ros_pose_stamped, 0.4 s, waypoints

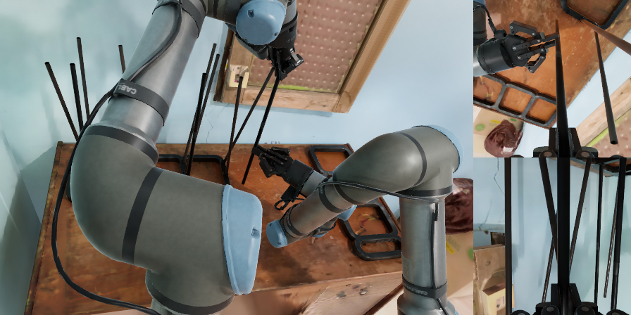R 585 -153 234, 71 71 0, -71 71 0, 11. L 592 -150 499, 20 -37 -91, 88 47 0, 12. Camera -110 198 920, 67 -28 -69, -20 -96 20
right_pose: {position: {x: 0.5853, y: -0.1534, z: 0.2341}, orientation: {x: -0.271, y: 0.652, z: 0.269, w: 0.655}}
right_gripper: {position: 0.0107}
left_pose: {position: {x: 0.5917, y: -0.1497, z: 0.4986}, orientation: {x: 0.503, y: 0.837, z: -0.112, w: 0.185}}
left_gripper: {position: 0.0118}

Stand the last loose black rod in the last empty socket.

right_pose: {position: {x: 0.5854, y: -0.1534, z: 0.2340}, orientation: {x: -0.271, y: 0.652, z: 0.270, w: 0.655}}
right_gripper: {position: 0.0500}
left_pose: {position: {x: 0.5919, y: -0.1498, z: 0.4986}, orientation: {x: 0.503, y: 0.837, z: -0.112, w: 0.186}}
left_gripper: {position: 0.0000}
